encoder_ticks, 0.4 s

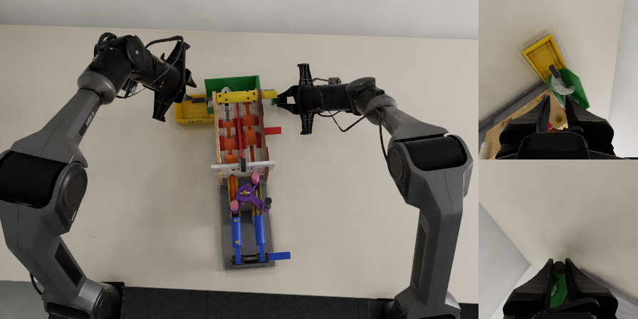R joints 11 132 -87 73 40 27, 488 -66 38, 32 68 -66, -85 -10 -51, 15. L joints -13 111 -88 -22 53 -68, 436 152 149, 28 -35 -89, 88 -29 39, 21. Camera -3 12 840, 38 3 -93, 5 -100 -1
2172,3547,1054,2883,2509,2355,15,1899,3307,1051,1792,2652,1272,21

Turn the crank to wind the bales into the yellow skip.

2169,3549,1049,2885,2512,2359,14,1899,3307,1051,1792,2652,1272,20
